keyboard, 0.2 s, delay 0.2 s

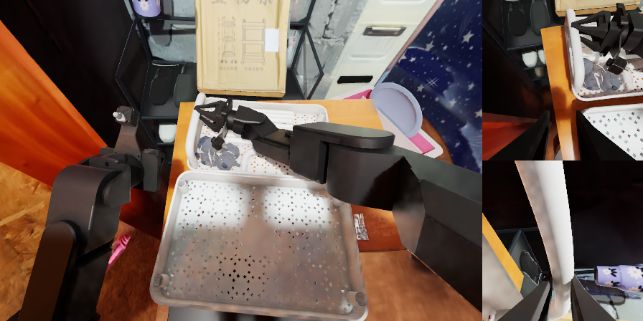R -116 460 429, -96 -6 27, 7 -100 4, 18. L -178 388 233, 12 69 71, 99 1 -17, 29. Base. Camera 558, 1 86 50, 100 -1 0

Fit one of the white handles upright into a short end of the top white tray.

R> x18
